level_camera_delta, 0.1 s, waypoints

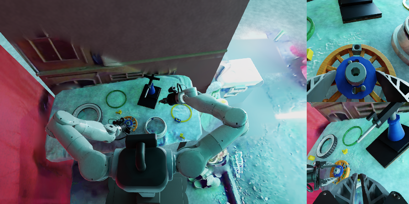R 54 1091 632, -71 66 25, 67 51 54, 7. L -190 1270 543, 36 74 57, 84 0 -54, 66. Camera 1320, 0 86 50, 100 0 0

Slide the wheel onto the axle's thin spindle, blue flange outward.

R499499501501501500493 L500470500500499500486
